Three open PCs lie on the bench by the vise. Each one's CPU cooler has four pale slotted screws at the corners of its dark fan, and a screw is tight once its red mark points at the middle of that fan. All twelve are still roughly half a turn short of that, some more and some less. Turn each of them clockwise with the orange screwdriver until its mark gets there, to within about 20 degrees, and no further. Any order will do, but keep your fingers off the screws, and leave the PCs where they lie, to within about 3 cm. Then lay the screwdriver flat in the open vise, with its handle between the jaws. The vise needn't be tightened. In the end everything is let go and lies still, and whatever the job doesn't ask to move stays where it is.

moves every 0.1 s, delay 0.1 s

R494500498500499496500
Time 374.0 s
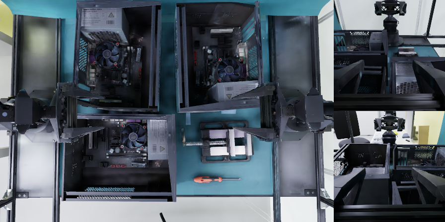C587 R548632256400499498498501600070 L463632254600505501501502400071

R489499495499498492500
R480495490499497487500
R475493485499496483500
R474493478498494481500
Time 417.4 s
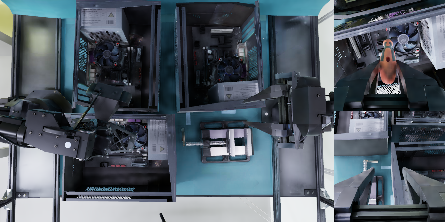C587 R550618256428569499500501600042 L466646243500600504596501473022

L501498501
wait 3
L500501498
L500504497
L500504498
L499504498
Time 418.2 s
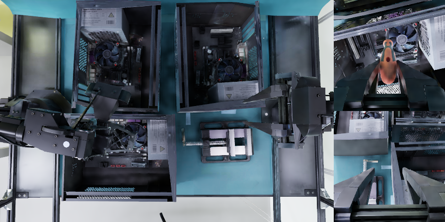C587 R550618256428569499500501600042 L467646243501600504597500474022

L498503498
L498503498
L498503498
L498503499
L498502499
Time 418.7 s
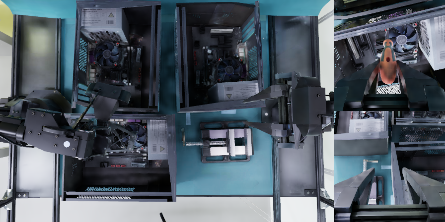C587 R550618256428569499500501600042 L467647243501600504597500474022

L499501498
hold
hold
hold
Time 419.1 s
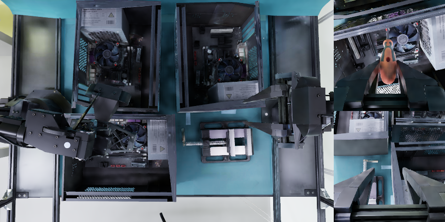C587 R550618256428569499500501600042 L466647243501600504596501474022

hold
hold
L500500500
L500501501
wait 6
L500501500
hold
hold
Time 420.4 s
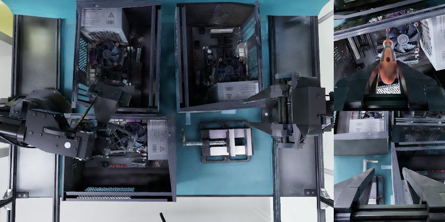C587 R550618256428569499500501600042 L466647243500600504596501474022

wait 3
L499495500500500501490
L499489501
L500492500
L502498500
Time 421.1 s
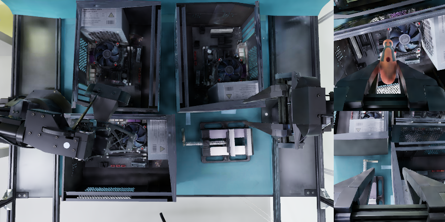C587 R550618256428569499500501600042 L465646243499600504596502474022

L503502499
L503504500
L501504500
L500503500
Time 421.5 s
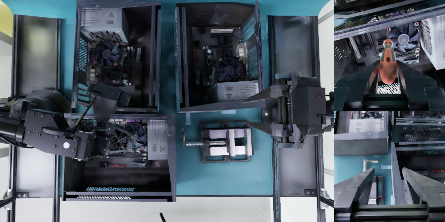C587 R550618256428569499500501600042 L466647243500600504596501474022

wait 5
L501501500
L502502499
L501502500
L501502500
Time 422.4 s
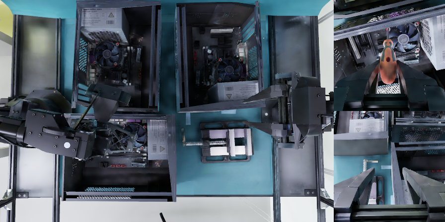C587 R550618256428569499500501600042 L466647243500600504596501474022

L501502500
L501502500
L501502500
hold
L500501501
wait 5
L500500502
hold
hold
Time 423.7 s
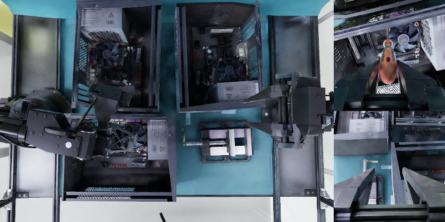C587 R550618256428569499500501600042 L466647243500600504596501474022

hold
hold
hold
L501500501
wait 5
L501500500
L501503500
L501505500
L500504500
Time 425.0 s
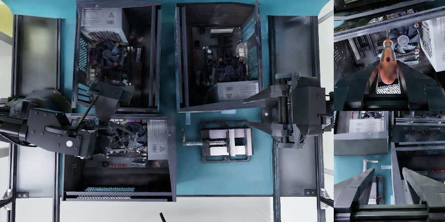C587 R550618256428569499500501600042 L467648243500600504597501474022

L500503500
L500503500
L499503500
L500502500
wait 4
L499501501500499500490
L499500502
L499500502500520501490
L499500502500542503490
L499500502500554504490
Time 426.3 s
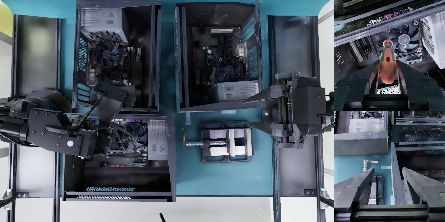C587 R550618256428569499500501600042 L467648243500600504587502450022

L499500502500556504490
L500500502500556504490
L500500502500556504490
L500500502501557504490
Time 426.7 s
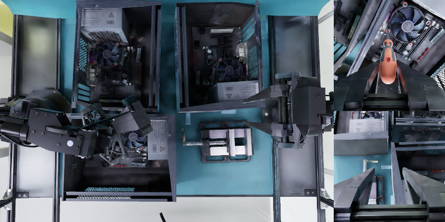C587 R550618256428569499500501600042 L467648242498600504529505405022

L500500502501557504490
L500501502501557504490
L500501501501557504490
L500500501501557504490
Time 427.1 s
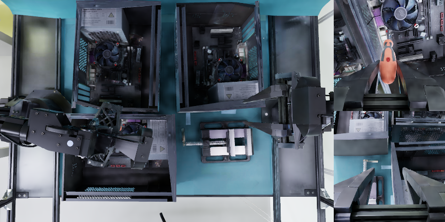C587 R550618256428569499500501600042 L467648241497600506456504410022

L500500501500557504490
L500500500500557504490
L499501500501557504490
L500501500500557504490
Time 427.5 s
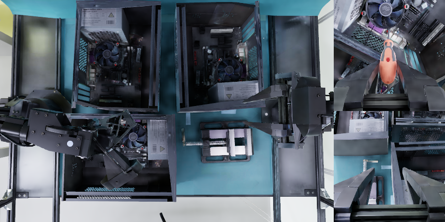C587 R550618256428569499500501600042 L466649241498600508406501465022

L499500500501558504490
L499500500500557504490
L499501500500557504490
L499501499500558504490
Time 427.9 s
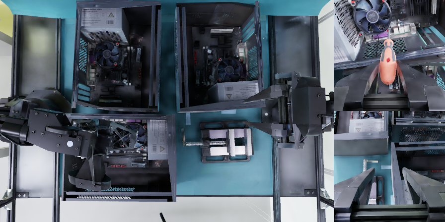C587 R550618256428569499500501600042 L465649241500600509408496539022

L498500499500557504490
L498496499500535503490
L498493500500514502490
L498488500
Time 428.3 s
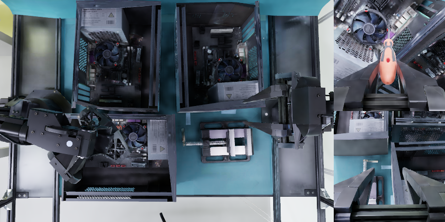C587 R550618256428569499500501600042 L465648242501600509438494578022

L499484500
L505485499499492499490
L512488498498484498490
L523490496498479498490
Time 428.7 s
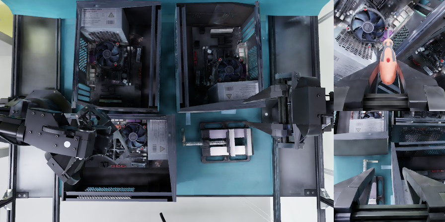C587 R550618256428569499500501600042 L466645242500600509432493573022

L531491495498478498490
L523492494498486498490
L521493495497488498490
L521493494497488498490
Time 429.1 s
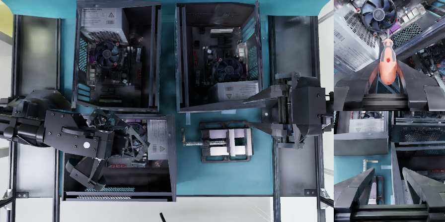C587 R550618256428569499500501600042 L475644241499600509418494557022

L522493495497487498490
L515494495498491499490
L512493496498489498490
L511493496498486498490
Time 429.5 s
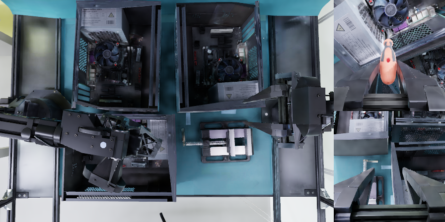C587 R550618256428569499500501600042 L481644241498600508411495545022

L510493496498487498490
L506493497498470497490
L503494497498452496490
L501494497498443495490
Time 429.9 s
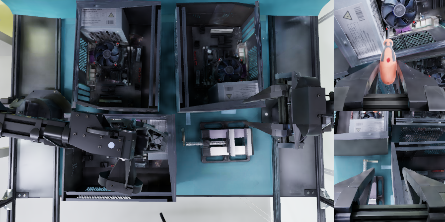C587 R550618256428569499500501600042 L484644241497600507400497508022

L501494497498442496490
L500494497498441496490
L500494497499441496490
L500494496499441495490
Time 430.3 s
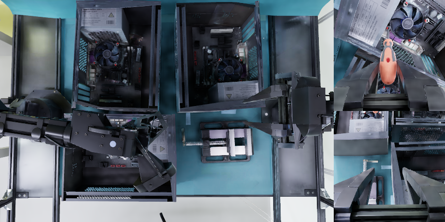C587 R550618256428569499500501600042 L485645241496600506423500436022

L501494496499442495490
L501494497499442496490
L500495497499442496490
L500495497499441496490
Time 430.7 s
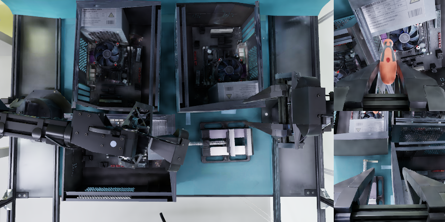C587 R550618256428569499500501600042 L486645241496600504489503401022

L500494498499441495490
L500495498499441495490
L500495498499441496490
L499495498499441496490
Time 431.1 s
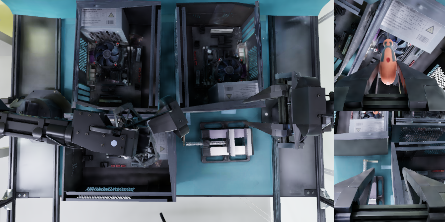C587 R550618256428569499500501600042 L487645242497600502562503422022

L499495498499441496490
L498496499499441496490
L498496499499441496490
L498494499500441496490
